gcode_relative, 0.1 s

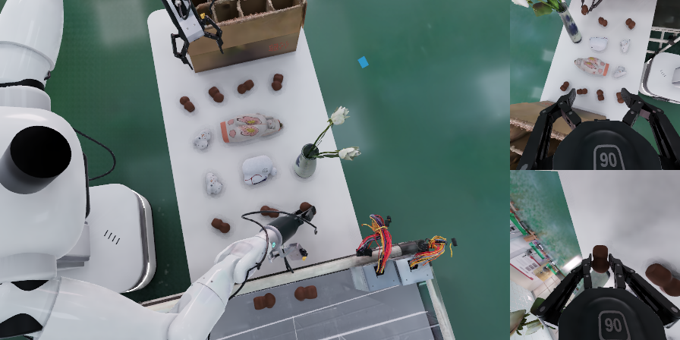R 603 -62 63, 60 33 -73, -78 4 -62, 40. L 354 401 287, 26 -47 -84, -94 -32 -12, 98. Camera 404 -215 1333, 4 24 -97, 99 -15 0

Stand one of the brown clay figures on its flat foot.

T1 G91 G1 X-2.0 Y1.4 Z-1.3 A2.4 B2.1 C-2.6 S0.0
